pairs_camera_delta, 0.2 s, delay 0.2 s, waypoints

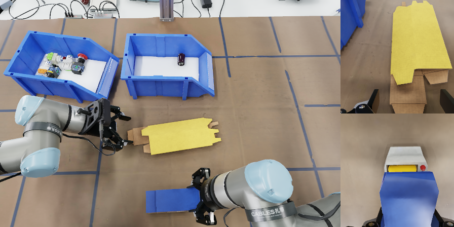R 63 249 664, -39 42 82, 4 90 -44, 60. L -133 58 766, 70 21 68, 15 89 -43, 83. Camera 771, 0 -44 -90

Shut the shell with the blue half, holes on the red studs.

R: position x=+2 y=+2 z=+4 rotation rx=-0.7 ry=+0.1 rz=+0.2 grip=-19 | L: position x=-1 y=+1 z=+0 rotation rx=-0.5 ry=+0.2 rz=-0.3 grip=+1
